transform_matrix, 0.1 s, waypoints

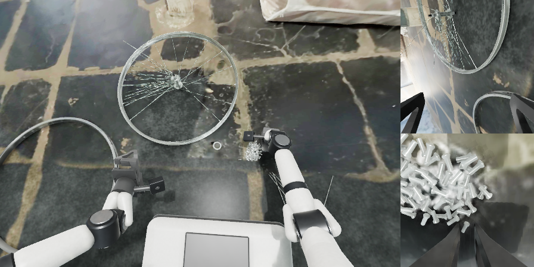R 512 -206 12, 0 1 -100, 99 -12 0, 15. L 350 264 283, 78 4 -62, -62 0 -78, 89. Camera 220 6 941, 34 8 -94, 6 -100 -7
right matrix: 0.119 0.993 0.003 0.512 0.993 -0.119 0.005 -0.206 0.006 0.002 -1.000 0.012; gripper: 0.015
left matrix: 0.030 -0.621 0.783 0.350 -0.999 0.004 0.042 0.264 -0.029 -0.784 -0.620 0.283; gripper: 0.089

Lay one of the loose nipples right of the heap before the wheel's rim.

right matrix: 0.120 0.993 0.001 0.512 0.993 -0.120 0.004 -0.206 0.004 0.000 -1.000 0.013; gripper: 0.004
left matrix: 0.026 -0.619 0.785 0.351 -0.999 0.004 0.036 0.264 -0.026 -0.786 -0.618 0.284
